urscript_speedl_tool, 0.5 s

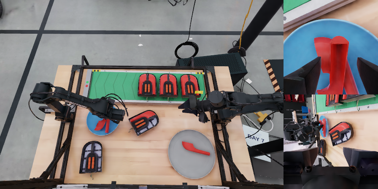R 207 832 293, -87 50 1, 50 87 -1, 59. L -201 969 318, -5 95 31, 91 17 -38, 45. Camera 1034, 0 91 41, 100 0 0

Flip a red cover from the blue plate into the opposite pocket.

speedl(in_tool([0.000, 0.000, 0.000, 0.00, 0.00, 0.00]), a=5) # right
rq_move(64) # right
speedl(in_tool([0.000, -0.002, 0.006, 0.00, 0.00, 0.00]), a=5) # left
rq_move(162) # left
